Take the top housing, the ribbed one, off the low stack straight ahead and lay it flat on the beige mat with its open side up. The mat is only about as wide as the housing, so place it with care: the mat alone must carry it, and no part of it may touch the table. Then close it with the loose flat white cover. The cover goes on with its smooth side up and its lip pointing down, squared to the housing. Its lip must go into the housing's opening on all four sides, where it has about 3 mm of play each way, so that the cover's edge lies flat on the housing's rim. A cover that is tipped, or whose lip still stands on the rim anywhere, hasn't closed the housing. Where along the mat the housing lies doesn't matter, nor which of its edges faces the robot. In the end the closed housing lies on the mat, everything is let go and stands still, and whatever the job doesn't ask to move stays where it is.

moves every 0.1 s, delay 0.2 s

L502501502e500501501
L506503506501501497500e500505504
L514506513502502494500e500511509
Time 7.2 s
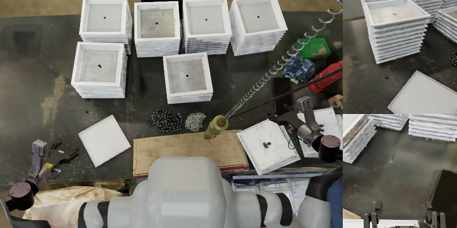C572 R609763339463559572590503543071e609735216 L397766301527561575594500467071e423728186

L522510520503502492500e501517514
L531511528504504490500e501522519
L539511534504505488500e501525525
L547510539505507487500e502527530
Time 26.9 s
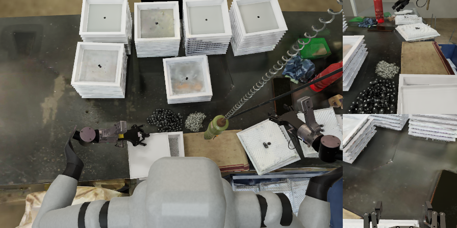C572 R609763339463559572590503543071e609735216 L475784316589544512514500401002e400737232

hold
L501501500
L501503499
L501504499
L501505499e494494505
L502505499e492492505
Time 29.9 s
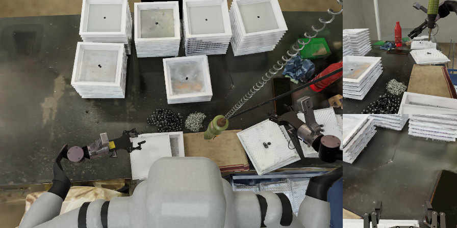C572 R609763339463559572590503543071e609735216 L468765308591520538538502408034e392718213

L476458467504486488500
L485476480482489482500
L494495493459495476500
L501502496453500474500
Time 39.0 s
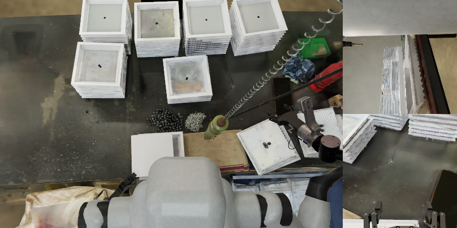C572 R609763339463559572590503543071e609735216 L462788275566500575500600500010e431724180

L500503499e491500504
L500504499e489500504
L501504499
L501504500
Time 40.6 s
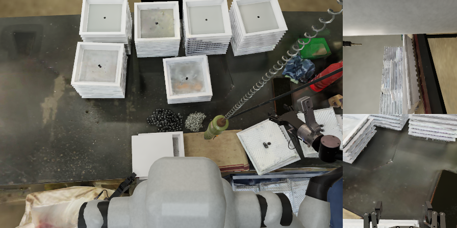C572 R609763339463559572590503543071e609735216 L460789275566499575500600501024e427724182

L490501497
L495498503497502503481
L498496510494503507481
L498492513493503508488
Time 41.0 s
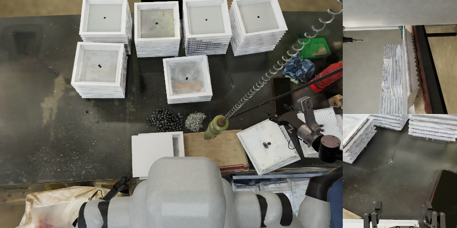C572 R609763339463559572590503543071e609735216 L455789275566501575499600499018e423722183

L499493510494503506500
L499495510496503505500
L499498513496502506500
L499498514495502506500
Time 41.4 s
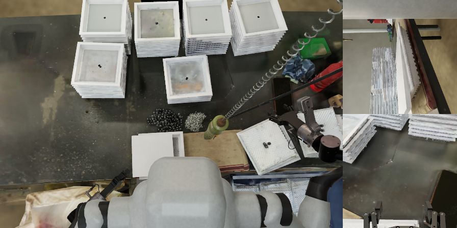C572 R609763339463559572590503543071e609735216 L455788280569515571489599490003e421719181

L500498514495502505500
L500498514495503505500
L500497510498502503500
L500497511499501503500
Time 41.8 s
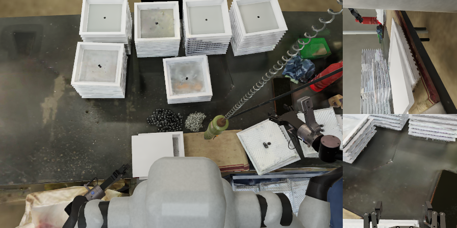C572 R609763339463559572590503543071e609735216 L454788285569526567481597482003e419719182

L500501512497502504500
L501499516497502505500e494505507
L500499516496502505500
L501499515496503505500
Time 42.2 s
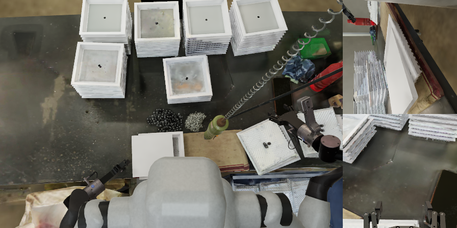C572 R609763339463559572590503543071e609735216 L454789290569533565476594478003e418721184

L500499515497502505500
L506498510
L511497505
L513499503
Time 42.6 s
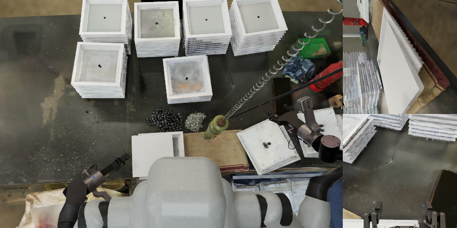C572 R609763339463559572590503543071e609735216 L455789295568540561469592474003e417723186

L511499503
L507499502
L507499501
L508499500
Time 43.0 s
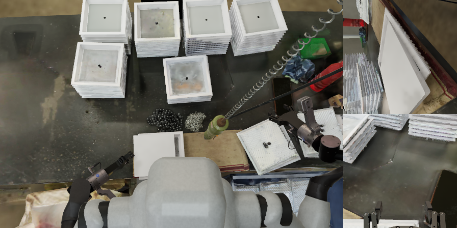C572 R609763339463559572590503543071e609735216 L459788296569540561469592474003e418724187

L509499500
L508499501
L507500501
L506499501
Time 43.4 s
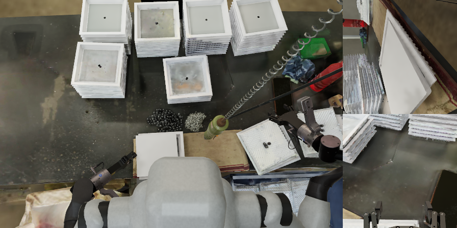C572 R609763339463559572590503543071e609735216 L462788296569540561469592474003e419725186

L506499500
L505499500
L505500500
L505500501
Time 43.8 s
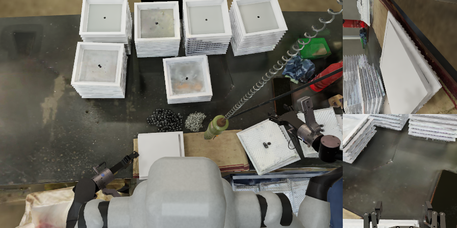C572 R609763339463559572590503543071e609735216 L464788296569540561470592474003e420725186

L505499501
L505499501
L505500500
L505500500
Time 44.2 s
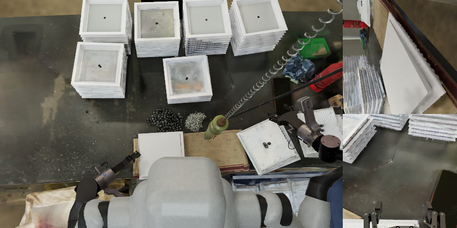C572 R609763339463559572590503543071e609735216 L466788296569540561469592474002e421726186

L505499501
L505499501
L504499501
L503500500
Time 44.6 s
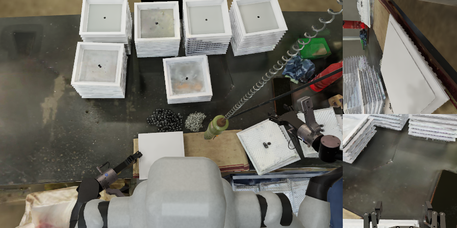C572 R609763339463559572590503543071e609735216 L467788297569540561469592474002e421726186

hold
hold
hold
hold
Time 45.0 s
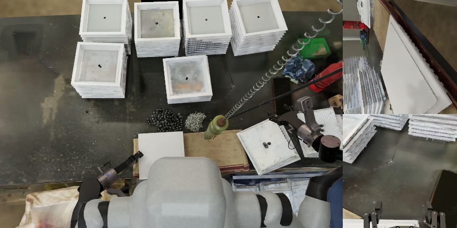C572 R609763339463559572590503543071e609735216 L468788296569540561469592474002e422726186

hold
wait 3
L491483500
L482466500
L471458496500501501537
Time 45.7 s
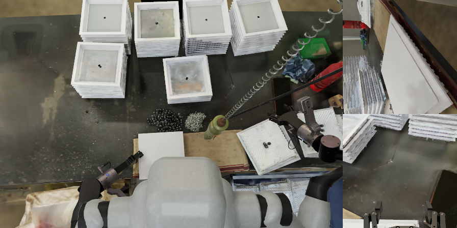C572 R609763339463559572590503543071e609735216 L467786297569539561471592474002e421724185

L466458493500501501537
L464460492500501502540
L464460492500501502539e482461493
L478477495499500502527e486472497
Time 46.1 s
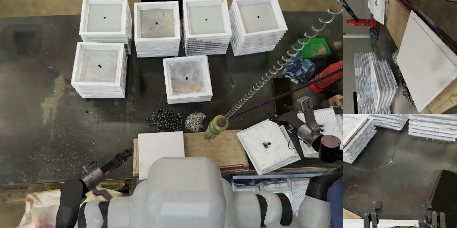C572 R609763339463559572590503543071e609735216 L455768295569538561471592475042e418716182

L494496496499501502514
L500501498
hold
hold
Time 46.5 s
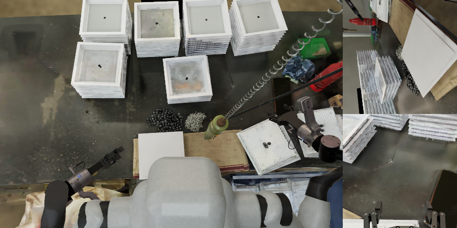C572 R609763339463559572590503543071e609735216 L450762294569540561470592475069e414709180

hold
hold
hold
hold
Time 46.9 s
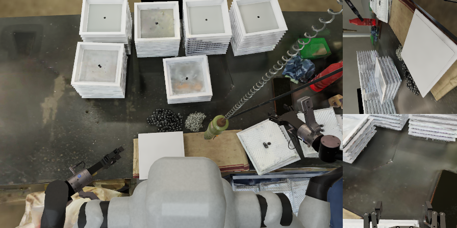C572 R609763339463559572590503543071e609735216 L450762293569540561470592475069e414709180

hold
hold
hold
hold
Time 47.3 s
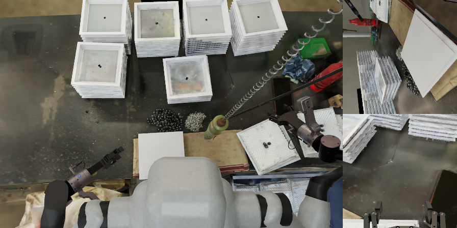C572 R609763339463559572590503543071e609735216 L450762293569540561470592475069e414709180

hold
hold
hold
hold
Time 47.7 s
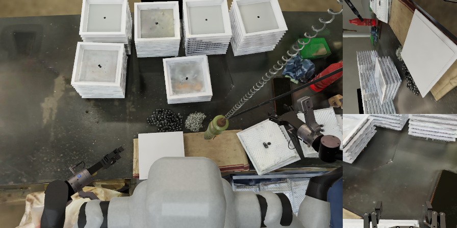C572 R609763339463559572590503543071e609735216 L450762293569540561470592475069e414708180

done
